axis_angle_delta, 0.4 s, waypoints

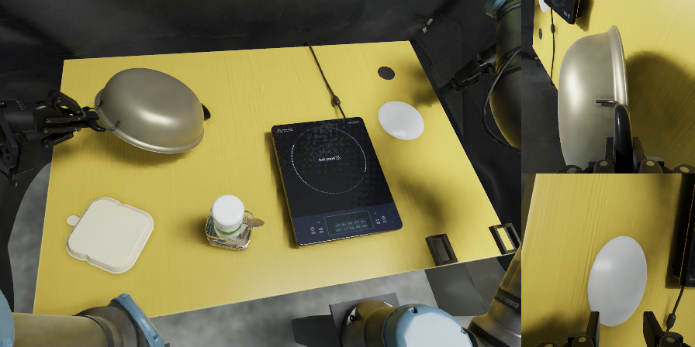R 584 -696 88, -19 71 -68, -18 66 73, 40. L 522 246 182, 39 -68 -62, -31 54 -79, 16. Camera 85 2 762, 41 -15 -90, -17 -98 9

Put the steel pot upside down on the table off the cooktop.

right rotation: -0.73 -0.68 0.06 0.1; gripper: 4.0
left position: -1.8 3.1 -7.8; rotation: -0.89 -0.45 -0.01 2.5; gripper: 0.0
